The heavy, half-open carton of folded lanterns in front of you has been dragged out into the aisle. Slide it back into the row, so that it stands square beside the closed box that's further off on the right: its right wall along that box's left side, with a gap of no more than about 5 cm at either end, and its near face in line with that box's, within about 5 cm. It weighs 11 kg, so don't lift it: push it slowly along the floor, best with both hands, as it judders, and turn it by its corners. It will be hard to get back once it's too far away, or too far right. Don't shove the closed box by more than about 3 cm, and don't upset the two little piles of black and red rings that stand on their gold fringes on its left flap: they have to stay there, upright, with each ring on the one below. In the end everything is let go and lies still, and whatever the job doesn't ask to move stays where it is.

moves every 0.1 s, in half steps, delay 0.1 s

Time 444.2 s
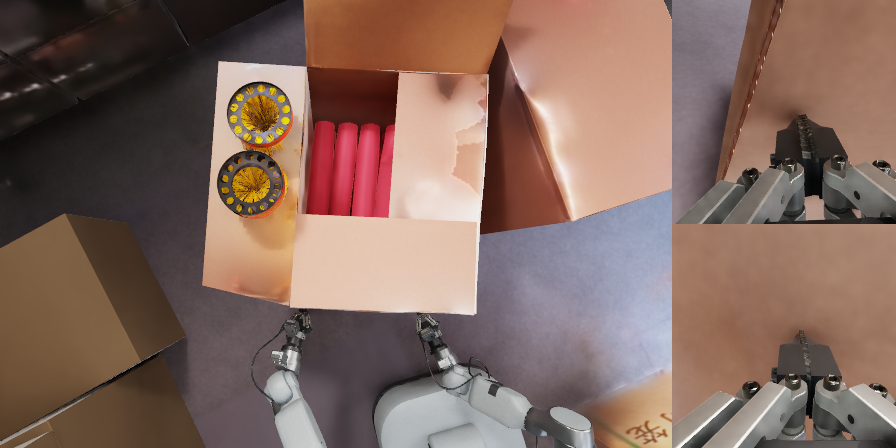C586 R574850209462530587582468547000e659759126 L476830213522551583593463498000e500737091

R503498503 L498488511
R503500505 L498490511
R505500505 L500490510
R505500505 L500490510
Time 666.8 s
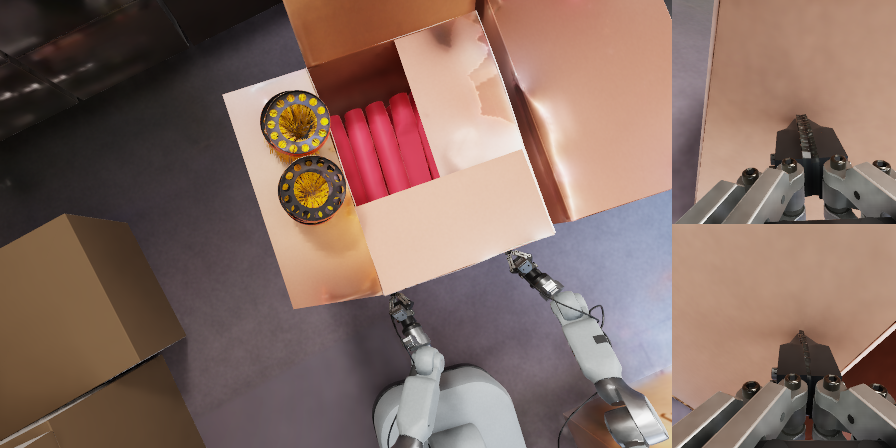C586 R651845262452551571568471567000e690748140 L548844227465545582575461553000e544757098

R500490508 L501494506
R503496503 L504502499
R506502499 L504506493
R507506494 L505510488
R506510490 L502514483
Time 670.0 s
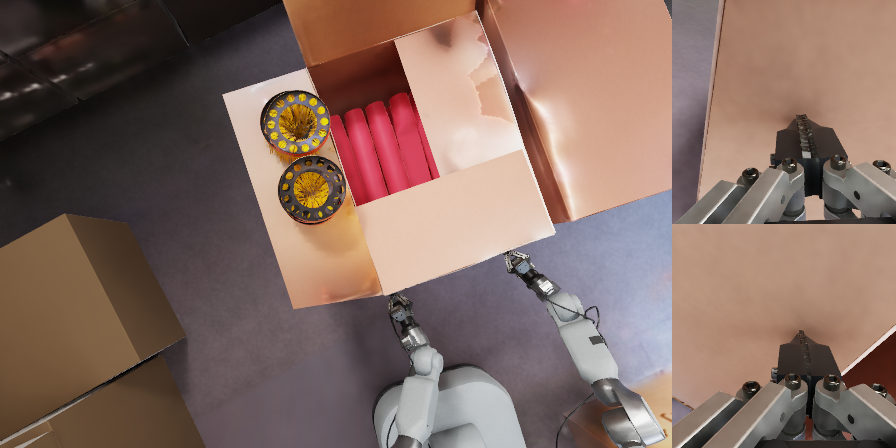C586 R651847262455552573571471565000e689748140 L547844226465545582576461553000e543757098

R511400590523508509500 L535444551514504497500
R509402588521508509500 L530446550512504499500
R500500500500500500500 L500500500500500500500
R500500500500500500500
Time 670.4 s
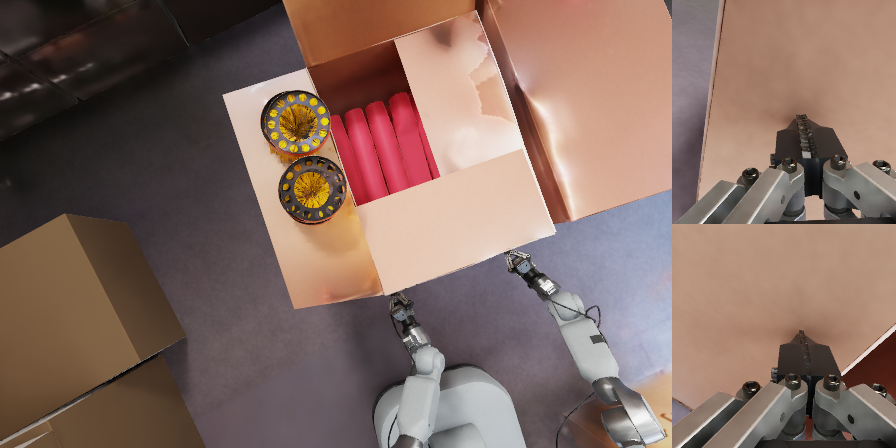C586 R651846263454551573570471565000e689748140 L548844227465545582575461554000e544757099

R500488510 L503494505
R500490510 L503494505
R500490508 L503494505
R500490508 L503494505
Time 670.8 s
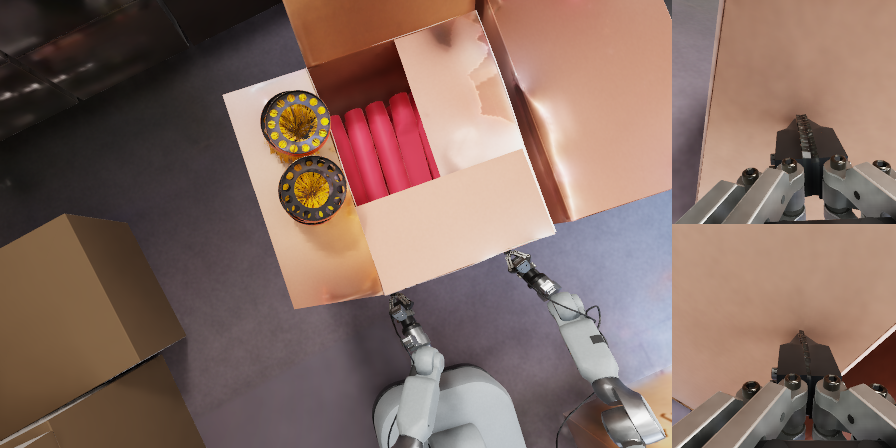C586 R651846263454551573570471565000e689748140 L548844227465545582575461553000e544757098

R503496503 L504502499
R506502499 L504506493
R507506494 L505510488
R508510490 L505514485
R505512488 L502518483
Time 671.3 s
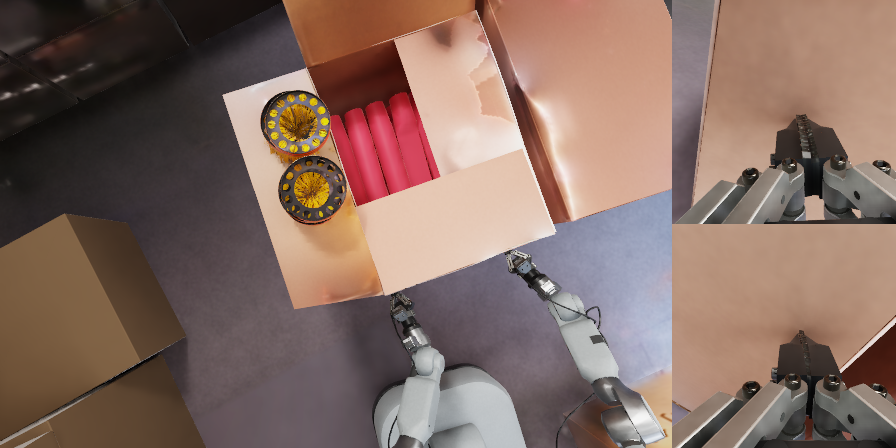C586 R652846263454550574571470564000e689748140 L549844226466544583576460552000e544758098

R507516486 L502518483
R506516484 L502518483
R505514486 L501514485
R504510491 L500510490
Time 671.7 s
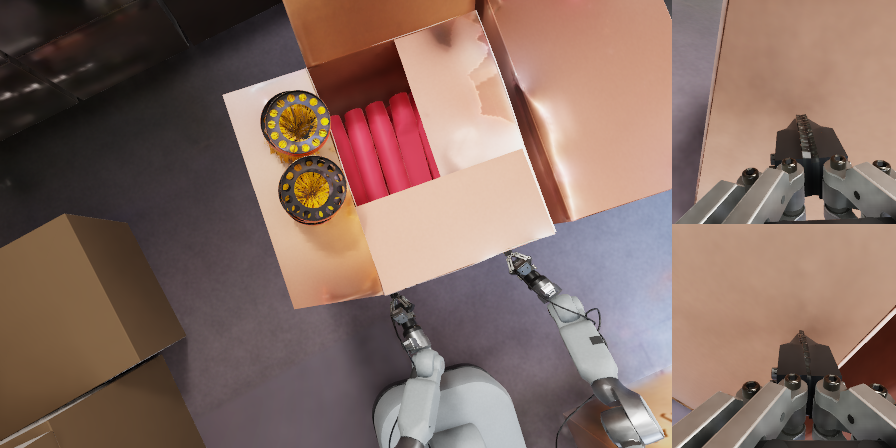C586 R653848261454550574571470564000e688749140 L549846224466544583576460552000e545758097

R502508493 L501508494
R501506496 L501508494
R501504496 L499508494
R501504496 L499506494
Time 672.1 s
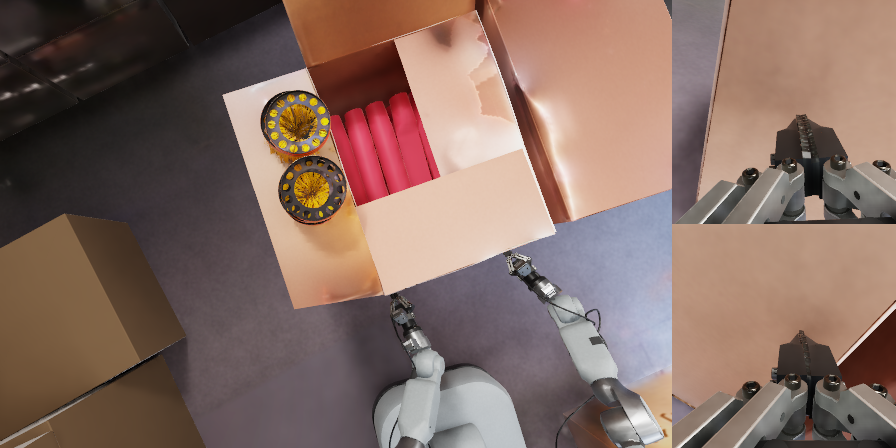C586 R653848261454550574571470564000e688749140 L549846224466544583575460552000e545758097

R501504498 L499504496
R501502498
hold
hold
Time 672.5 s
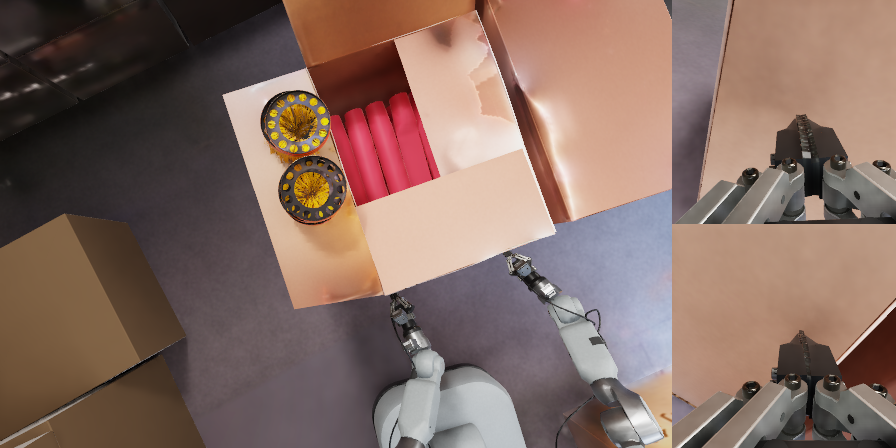C586 R653849260454550573571471564000e688749140 L549847223466544583575461553000e545758097

hold
hold
R503502495 L501500498
R504500491 L501500496
R503474487498488499500 L500498490
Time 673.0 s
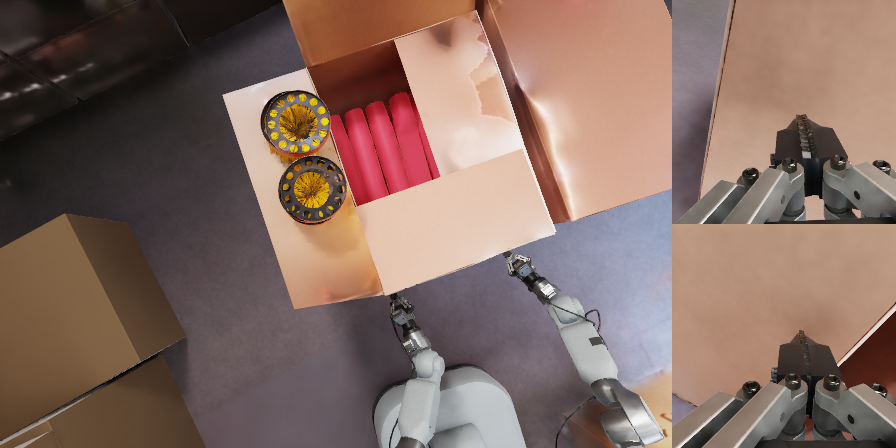C586 R653849260454550573571471565000e690748139 L549847223465545583575461553000e545758097

R501446485498476499500 L496496484
R497426505501472498500 L490498494499500502500
R486430511500470498500 L487498505
R483454523500482498500 L488496519
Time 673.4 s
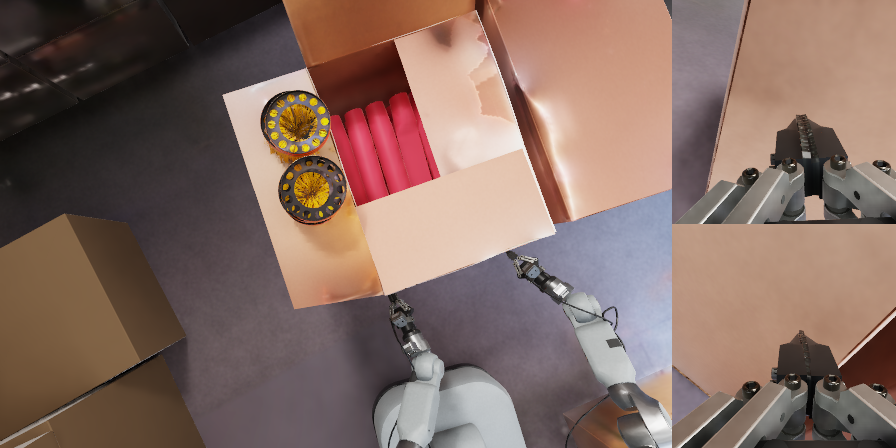C586 R652839257441553561556472578000e697745139 L548847221465545582576462553000e544758095

R492478535 L487496524
R493492520 L496488526
R497488515 L508480525
R500482518 L514476525
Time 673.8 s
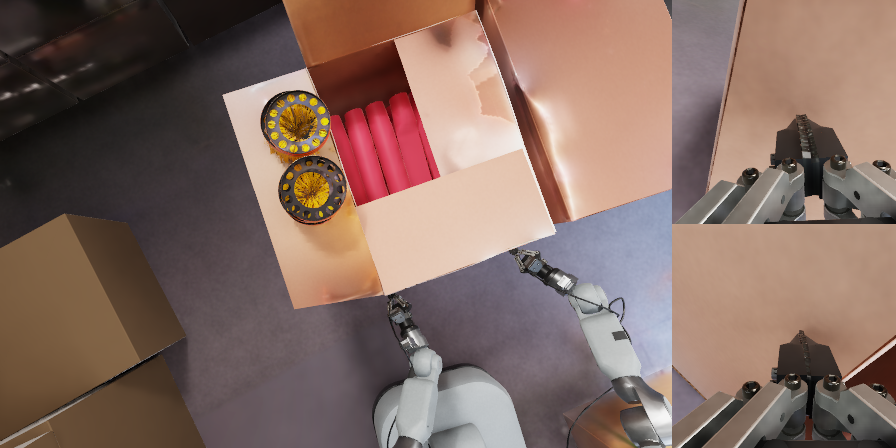C586 R651835261441554560554471579000e698743143 L547846225465545582576462554000e544758098

R501478520 L519474526
R502462534507504502500 L519472528506504499500
R503446549512506505500 L522466530510506498500
R505426565516508508500 L528454541512506497500
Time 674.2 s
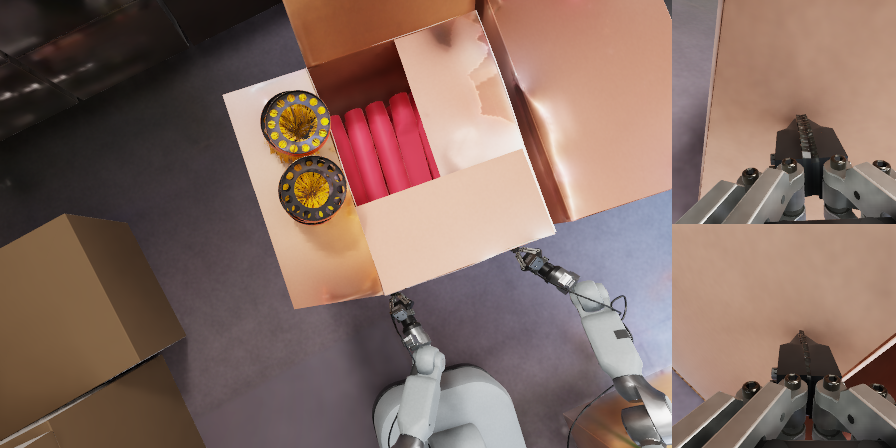C586 R651834263441554560554472579000e698743143 L548844227465545582575462554000e544757099

R507406581521510509500 L535442551514506497500
R507408581521508509500 L537444551514506497500
R509410580519508510500 L537444551514506497500
R509410582518508508500 L539444552514506499500
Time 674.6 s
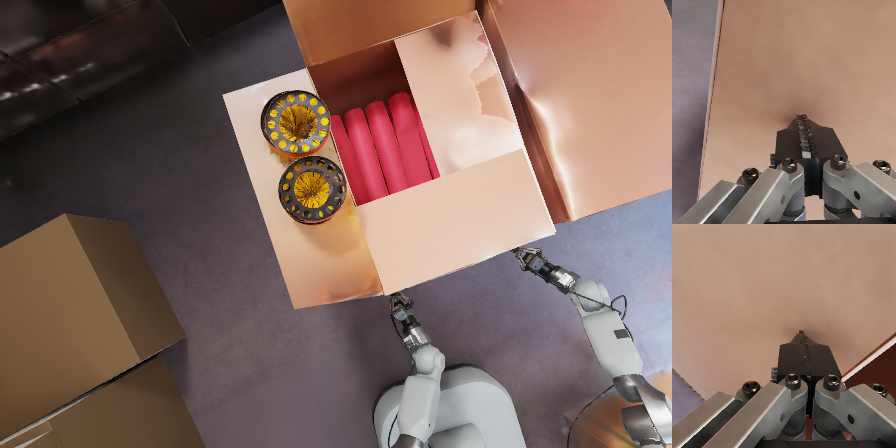C586 R651834263440554559553472580000e697742144 L548844227464545582575462554000e544757099

R510410584520508507500 L542444554514506499500
R510410584521510509500 L541444552514508499500
R507412581519510510500 L537444553514508499500
R500432562514508509500 L524456540510506500500
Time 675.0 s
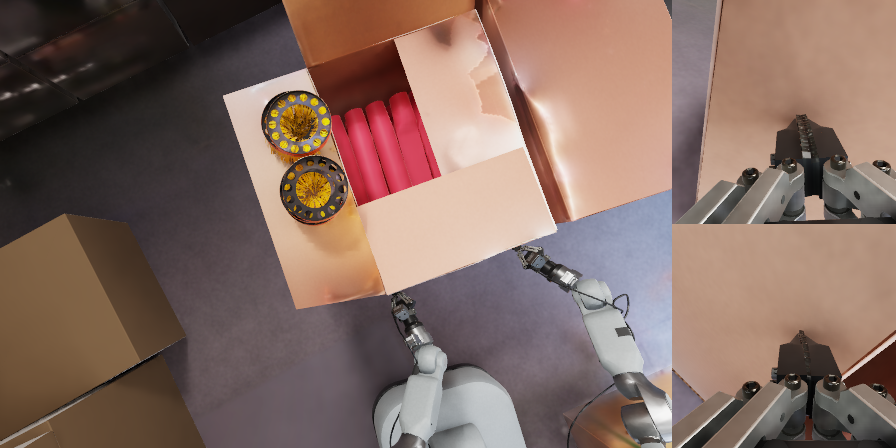C586 R652833264440554559553471580000e697742145 L549844227464545582575461554000e545757100

R499446548512506507500 L518466533508504500500
R499448548512506507500 L518466533508504500500
R499458539510506506500 L515472527506504499500
R497466532507504504500 L511478522506504499500
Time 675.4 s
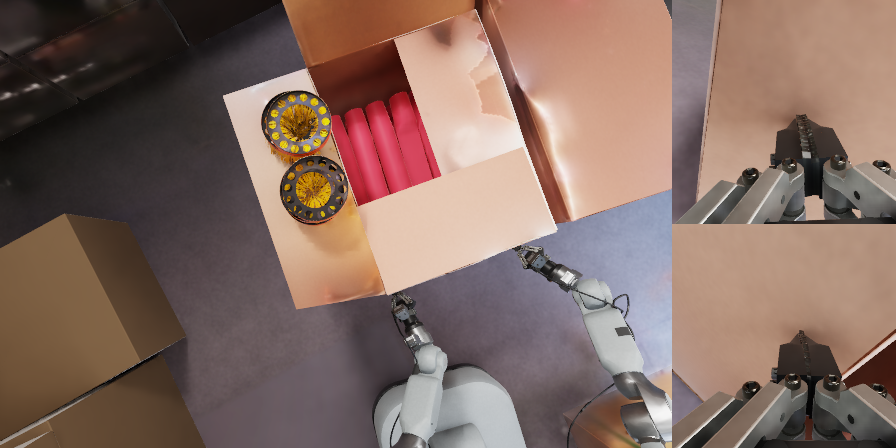C586 R652833264440554560553471580000e697742145 L549844227464545582575461554000e545757100

R498472527507504502500 L509482519504504499500
R498474525507504502500 L508484517
R497478521505504503500 L508486515
R498482517 L505488513
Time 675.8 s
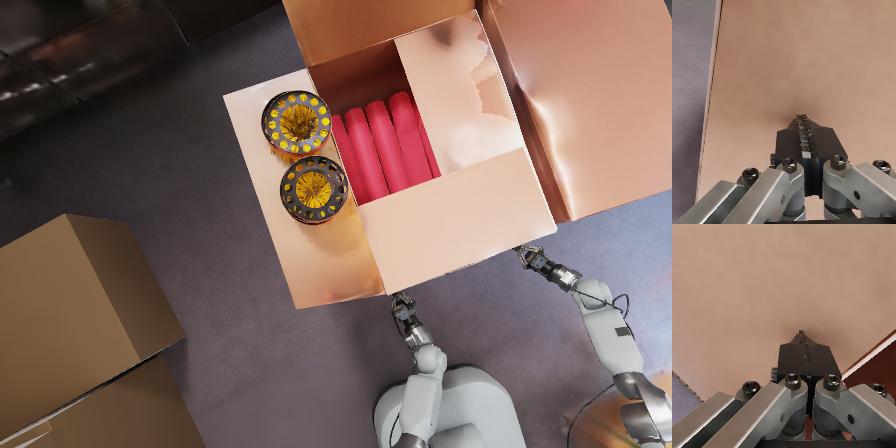C586 R652833264440553560553471579000e697742145 L549844227464545582575461554000e545757099

R497486513503502503500 L505490511502502501500
R496490511 L502492508
R498494507502502501500 L501494506
R497498505500502500500 L501496504500500500500
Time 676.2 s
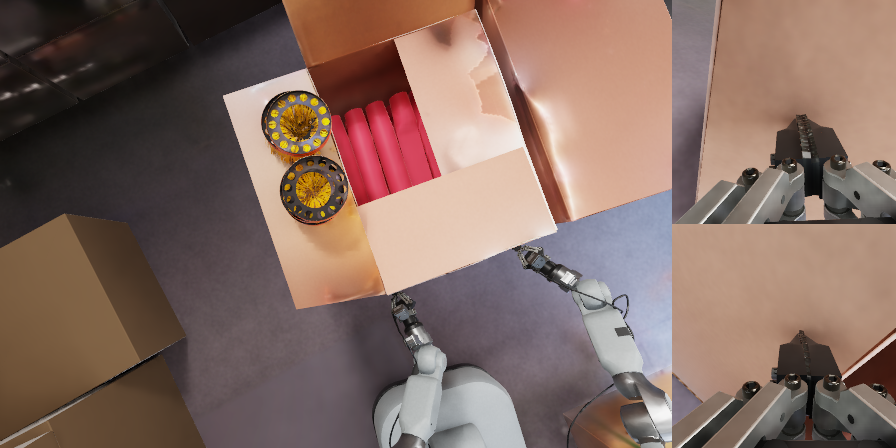C586 R652833264440553560554471579000e697742145 L549844227465544582575461553000e545757099

R497496505 L501496504
R497496505 L501496506
R497496505 L501496506
R497496505 L501496506
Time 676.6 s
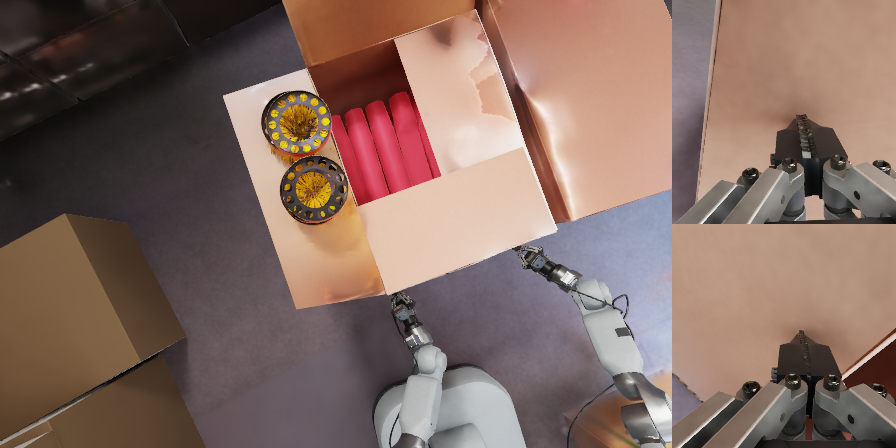C586 R652833264440553560554471579000e698742144 L549844227464545582575462553000e545758099

R497496505 L501496504
R497496505 L501496504
R497496505 L501498504
R497496505 L501498504
R497496505 L501498504
R497496505 L501498504
R497496505 L501498504
R497496505 L501498504
R497496505 L501498504
R502498491 L504498491
R509500477 L509500477
R519498452500500500540 L517498451500500500540
R526492438500500500540 L522498429498500500540
R520490444502498500540 L524498435500500498540
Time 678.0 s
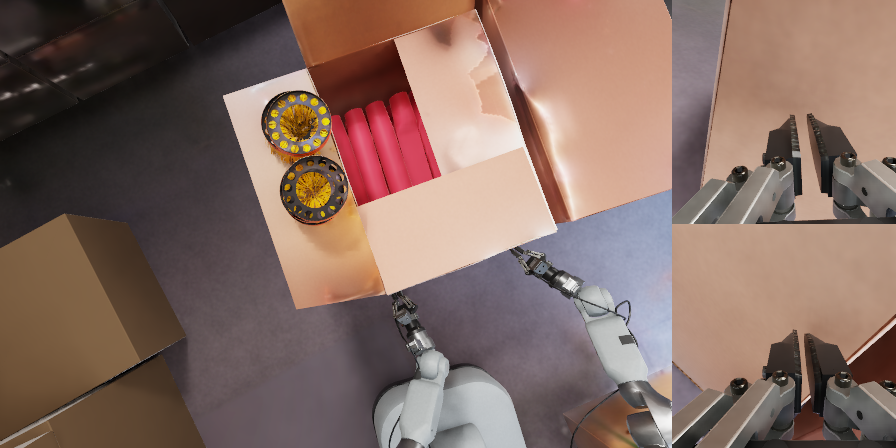C586 R655833258441553560554471579019e702742138 L551842222464544582576462553017e544758095

R513484452502498501540 L524492445500500498540
R511480458500500502540 L519488448500500500540
R514482462500500500540 L516490455500500500540
R507482470502500500532 L513494460500500498533
